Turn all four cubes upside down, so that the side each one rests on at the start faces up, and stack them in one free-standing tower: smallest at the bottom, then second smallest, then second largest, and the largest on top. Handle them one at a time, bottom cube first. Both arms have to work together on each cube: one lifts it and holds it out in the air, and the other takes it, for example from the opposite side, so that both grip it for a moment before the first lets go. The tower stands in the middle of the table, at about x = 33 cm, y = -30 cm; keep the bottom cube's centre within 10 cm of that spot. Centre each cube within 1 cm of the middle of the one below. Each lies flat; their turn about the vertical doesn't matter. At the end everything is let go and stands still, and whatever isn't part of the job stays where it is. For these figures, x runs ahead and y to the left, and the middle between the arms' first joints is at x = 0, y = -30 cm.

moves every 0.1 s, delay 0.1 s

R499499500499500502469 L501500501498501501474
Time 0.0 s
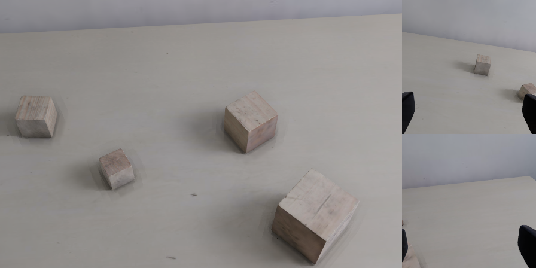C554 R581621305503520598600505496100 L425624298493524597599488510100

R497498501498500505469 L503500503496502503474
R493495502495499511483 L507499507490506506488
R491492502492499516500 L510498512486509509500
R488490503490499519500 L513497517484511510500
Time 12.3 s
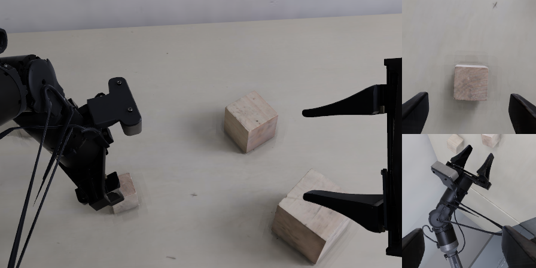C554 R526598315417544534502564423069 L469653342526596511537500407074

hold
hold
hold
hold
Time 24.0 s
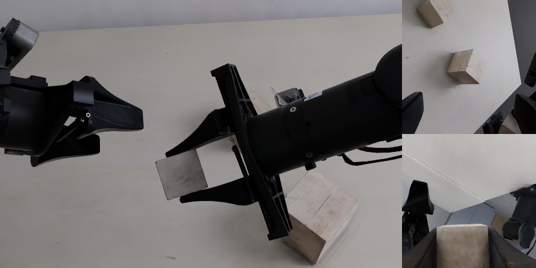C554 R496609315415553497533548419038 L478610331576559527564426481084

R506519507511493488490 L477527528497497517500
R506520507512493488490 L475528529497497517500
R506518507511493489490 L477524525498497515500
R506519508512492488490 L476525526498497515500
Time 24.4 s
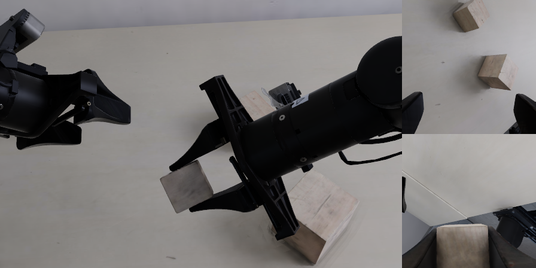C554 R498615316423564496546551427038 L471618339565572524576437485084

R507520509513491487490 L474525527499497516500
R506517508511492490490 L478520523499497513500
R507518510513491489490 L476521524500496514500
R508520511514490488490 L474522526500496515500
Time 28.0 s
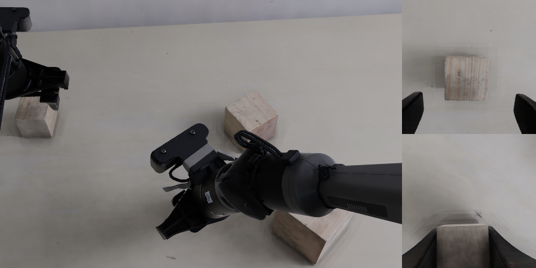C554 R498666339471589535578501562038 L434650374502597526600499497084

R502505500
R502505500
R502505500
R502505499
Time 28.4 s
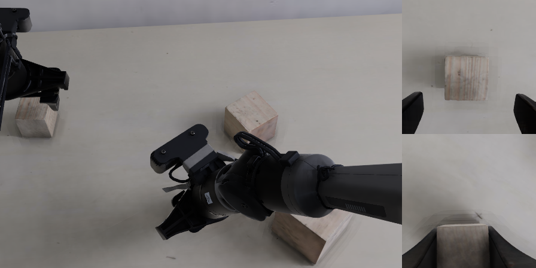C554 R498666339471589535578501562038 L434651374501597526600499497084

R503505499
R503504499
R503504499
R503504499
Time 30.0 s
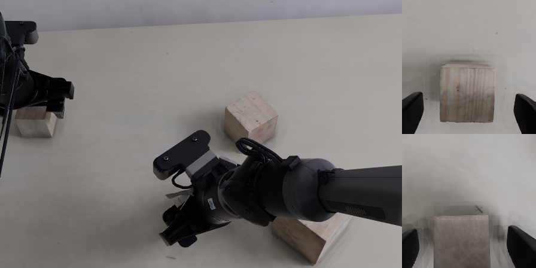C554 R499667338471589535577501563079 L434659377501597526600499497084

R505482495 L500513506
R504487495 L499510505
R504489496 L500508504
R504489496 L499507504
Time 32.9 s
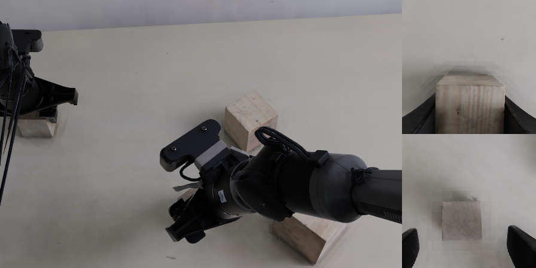C554 R502658335470589535578501563079 L434665379501597526600499497049

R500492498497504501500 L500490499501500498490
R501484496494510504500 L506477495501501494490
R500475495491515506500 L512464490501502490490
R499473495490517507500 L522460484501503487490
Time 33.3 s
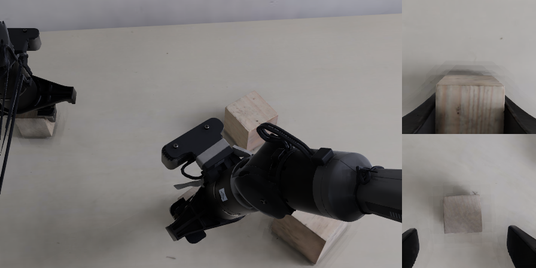C554 R502656334472590533581504559079 L434662378504596527600497497049

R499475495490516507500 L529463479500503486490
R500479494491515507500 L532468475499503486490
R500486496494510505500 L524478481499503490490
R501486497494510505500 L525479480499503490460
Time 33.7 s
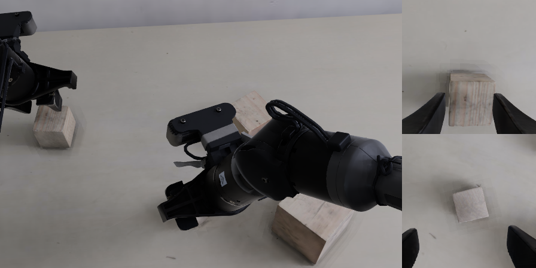C554 R502648331471592528589515544079 L441651374518594528598483495034

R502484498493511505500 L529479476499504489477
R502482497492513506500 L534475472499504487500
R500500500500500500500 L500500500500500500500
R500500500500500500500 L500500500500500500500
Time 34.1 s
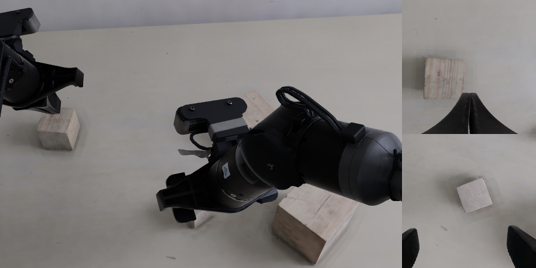C554 R502644329470592524592521533079 L448645368528592529596473493000

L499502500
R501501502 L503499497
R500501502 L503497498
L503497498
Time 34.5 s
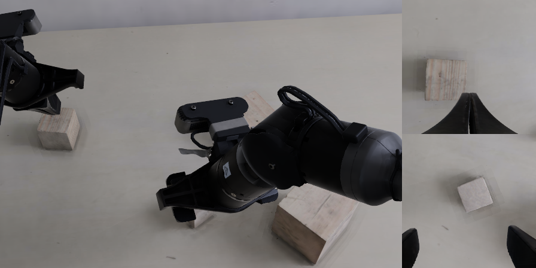C554 R502644329470592524592521533079 L447646369527592528596474492000

L503497499
R501500501499501500500 L502498498500500501540
R502498500498503501500 L500499498500500503540
R504495499496505502500 L496503499499501509540
R505493499495507503500 L495506498499502512540
R505492500496506504500 L496505499499502511538
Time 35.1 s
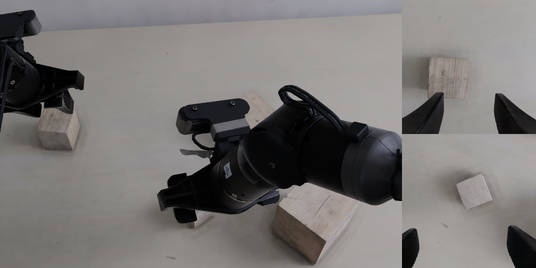C554 R503644328470593522592522531079 L446646368523593528597479493055

R503491501497506504500 L496506500499502511521
R503491501497506504500 L496507501499501511506
R503494501497505503500 L497507500499501509500
R503494501497505502500 L497507500499501508500
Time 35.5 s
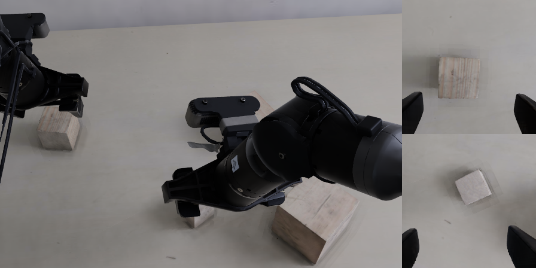C554 R504642327469593520593526526079 L445648368512595527599490491084

R503493500497505502500 L497506501499501507500
R503493501498505503500 L498506501499501506500
R502493502498504503500 L498505501499501506500
R501495503499503502500 L499503501499501504500
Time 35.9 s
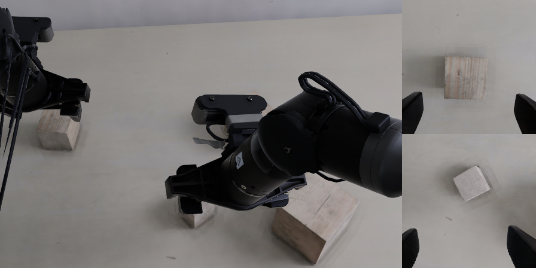C554 R505641327468593519594528521079 L444649368506596527600496491084

R501497502
R501497502 L501502500
R501496503 L501502499
R500497502 L501502499
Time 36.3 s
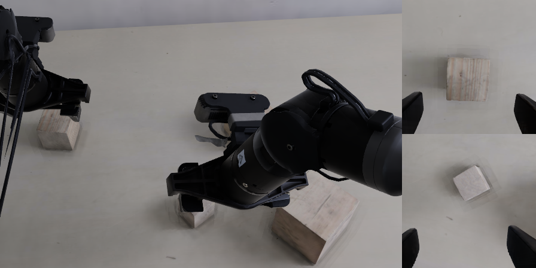C554 R505641327468593518594529520079 L444649369505596527600498491084

R500497502 L501502499
hold
hold
hold
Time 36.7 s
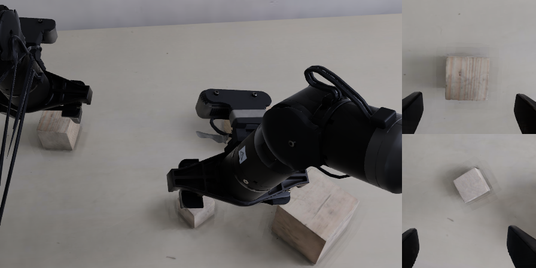C554 R505640328467593519594529519079 L444650368504597526600499490084

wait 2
R501498499499502501500 L500504502
R502496497497504502500 L500508503501501500500
R504492495494508505500 L499515505
R506488493491511507500 L499520508502501501500
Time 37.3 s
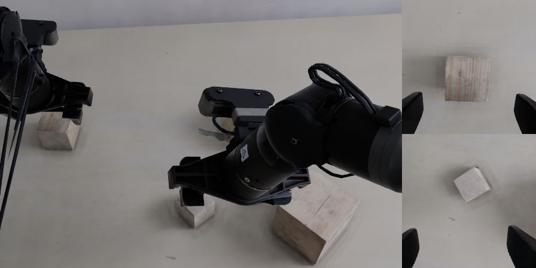C554 R506639327466592518594531515079 L444651369504597526600499490084

R507487492490512508500 L499523508
R506488491489511507500 L498523506
R504493493492507504500 L499516504
R503495494493506504500 L499513503
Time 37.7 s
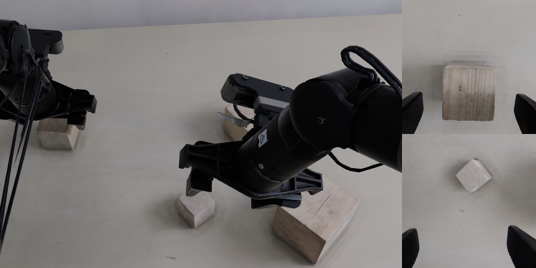C554 R508634325461591513592539499079 L444658371503596526599500490084

R502494496494506504500 L499512503
R502495497496505503500 L499511503
R501496497496504503500 L499511502
R501496497497504502500 L499510502
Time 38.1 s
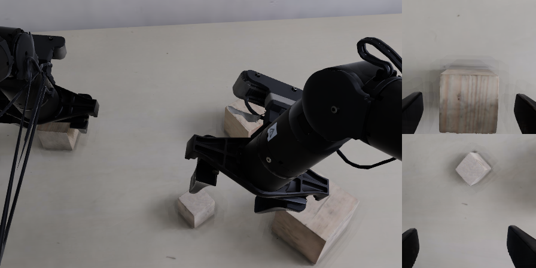C554 R509632324458590511590543491079 L444661372503596526599500490084

R501497497497503502500 L499509502
R501497497497503502500 L499509502
R501498497497503502500 L499508502
R501498497497502502500 L499507502
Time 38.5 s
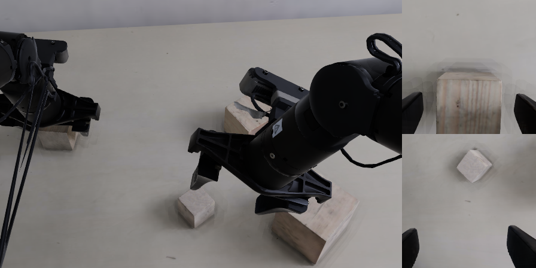C554 R509631324456589510588545486079 L444664372503596526599500490084

R501499498497502501500 L499505502
R501500498 L499503502
L499502501
hold
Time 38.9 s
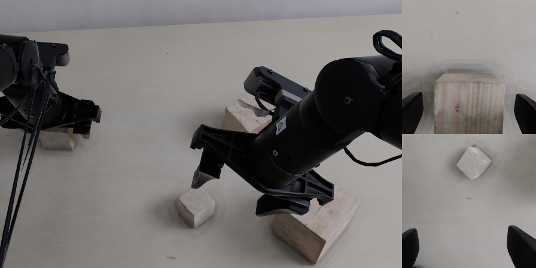C554 R509630323456589508587545482079 L444665372503597526599500490084

hold
hold
hold
hold
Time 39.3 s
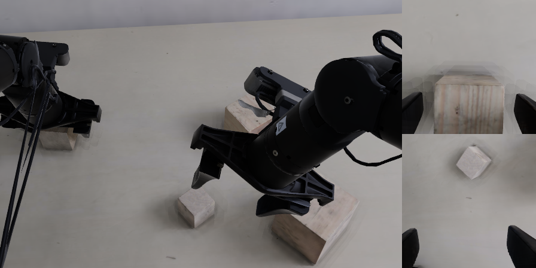C554 R509630323456589508587545482079 L444665373503596527599500490084

hold
hold
hold
hold
L499499501500500500460
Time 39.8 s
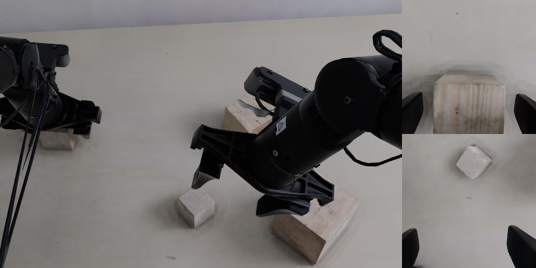C554 R509630323456589508587545482079 L444665373503596527599500490084

L500499501500500500460
L500499500500501500460
L500499500500501500460
L500499500500500500460
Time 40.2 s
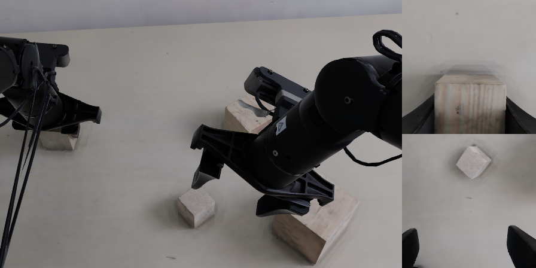C554 R509630323456589508587545482079 L444665373503596527599500489049

L501499500500500500460
L500499500500500500460
L500494500500500499490
L500488500500500498490
L506476495500500494490
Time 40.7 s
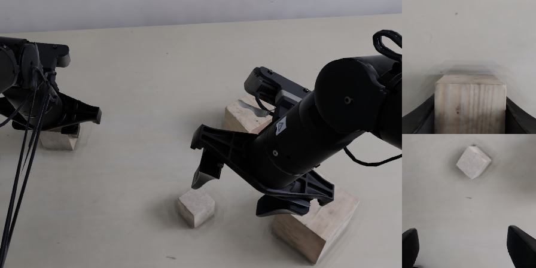C554 R509630323456589508587545482079 L444665372503596526599500488049

L511464491500500490490
L511467493501500490490
L516471486500501489490
L520474480499501488490
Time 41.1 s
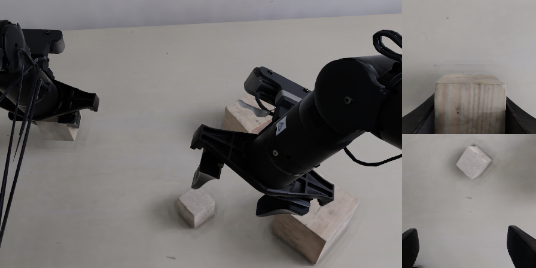C554 R509630323456589508587545482079 L447656371511596527599492488049

L525473474498501486490
L520479481499501489490
R500499499499501501500 L520478480499501489490
R499497497498502502500 L522477477499501488490
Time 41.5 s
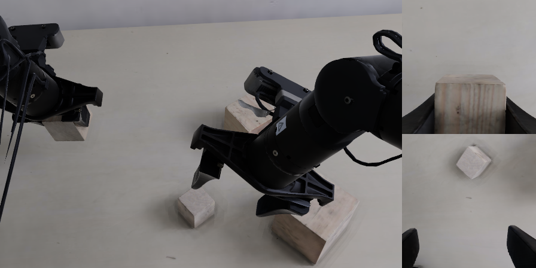C554 R509630323456589508587545482079 L453649365523594527597480487049

R499496496497502503500 L526473473499501485490
R500496497498502502500 L520479480499501489490
R499493494495504505500 L521478479500502488490
R498489491493506507500 L523476476500502487490
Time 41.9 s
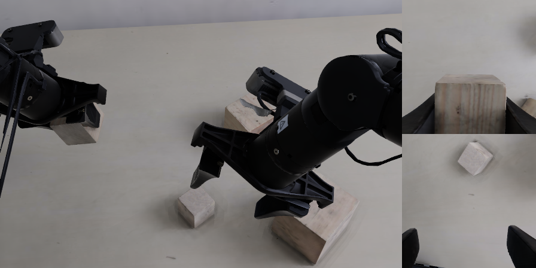C554 R509629322453588506586547479079 L459642358535590527594468487049

R497486489491508508500 L526473473500502485490
R497485487489508509500 L527471472500502484490
R497485486487509510500 L528470471501502484490
R497486487488508510500 L526473472501503485490
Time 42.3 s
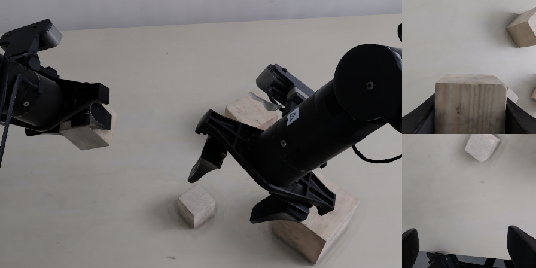C554 R508625320446584502579552467079 L465633351548583527588454485049

R496485486488509510500 L525472472501503485490
R496485486487509511500 L525470471502503484490
R496487488488508509500 L522474474502502486490
R496486488487508510500 L522472474502502485490
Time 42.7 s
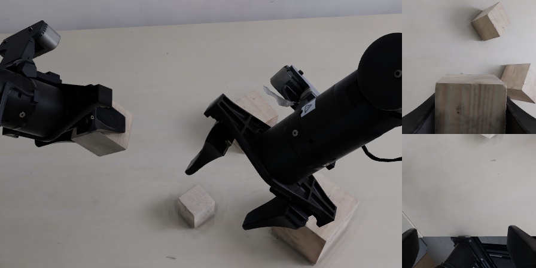C554 R506619317436577498569555453079 L472625343560574529580442483049

R495484488486509512500 L522471472502502484490
R497488489489508510500 L518475477502502487490
R496485490488508511500 L518473475502502486490
R496483490486509513500 L519470473503502484490
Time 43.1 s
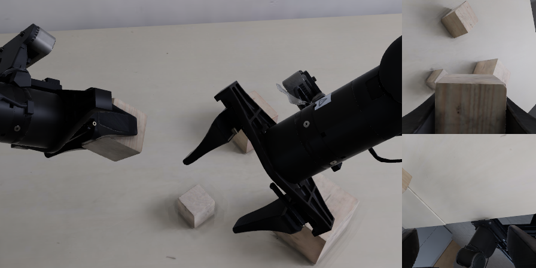C554 R505614314427569496557556439079 L478617336570564531571432480049

R495479490484511516500 L519467469503502483490
R495478491483511517500 L518466469504502482490
R496477493484511518500 L516467470504502483490
R497476494484510518500 L514468472504502483490
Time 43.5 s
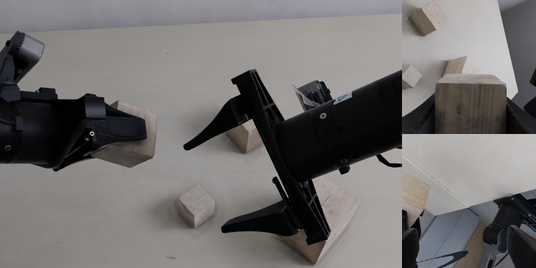C554 R503607312416555495539553425079 L482607328580550534559422477049

R499476496484510519500 L512470474504502484490
R499476497484510519500 L510471475504502484490
R501476499485510520500 L509473476504501485490
R502476500486509520500 L507474477504501486490
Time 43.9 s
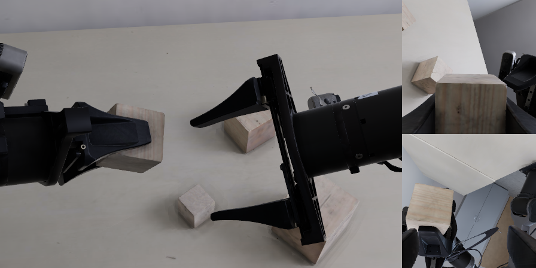C554 R502599312407536499518545413079 L485599320586535537546416472049

R498481501489507516500 L507477480504501488490
R494486501491505513500 L507479482503501489490
R488494500495503507500 L510486487502502491490
R483500499497501504500 L512491491501501494490
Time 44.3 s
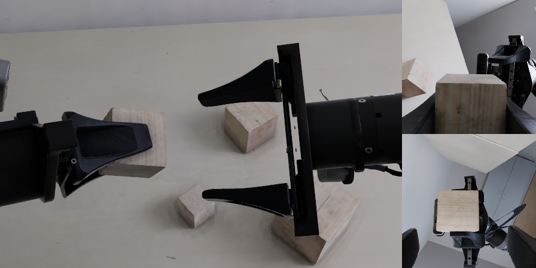C554 R502592313402520504503536407079 L487593315589523538536412469049

R486504499 L509495495501501496490
R487507501 L509497498
R487507502 L509498499
R488507502 L508499500
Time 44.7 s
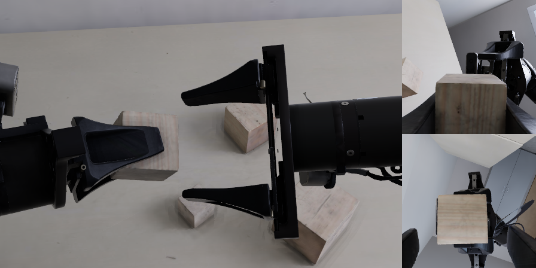C554 R498592313402517504502535406079 L490592313590520538534412467049

R489505502 L507500500
R490504502 L507501501
R491504502 L507502501
R491504502 L506502501
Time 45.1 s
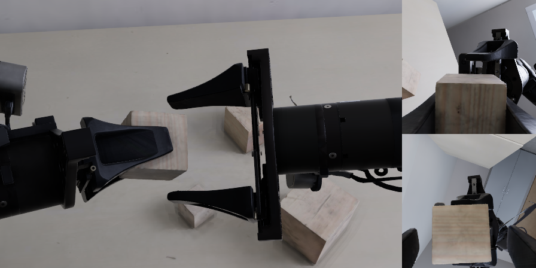C554 R495593313402517504502534406079 L491592313590520538533412466049

R491504502 L506501501
R492504501 L505501500
R493503501 L503500500
R495503501 L503500500
